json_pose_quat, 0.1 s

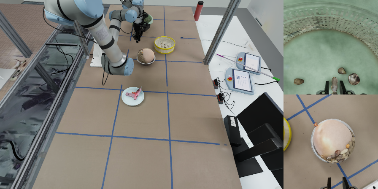R 322 8 211, 0 0 -100, -51 -86 0, 27. L 302 588 21, 0 0 -100, -65 -76 0, 25. Camera 422 -1139 995, -3 58 -82, 100 6 0
{"right": {"position": [0.322, 0.008, 0.211], "rotation": [0.001, 0.964, -0.264, -0.001], "gripper": 0.027}, "left": {"position": [0.302, 0.588, 0.021], "rotation": [0.002, -0.937, 0.350, 0.001], "gripper": 0.025}}

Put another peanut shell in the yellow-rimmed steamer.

{"right": {"gripper": 0.028}, "left": {"position": [0.302, 0.587, 0.018], "rotation": [0.001, -0.937, 0.350, 0.000]}}
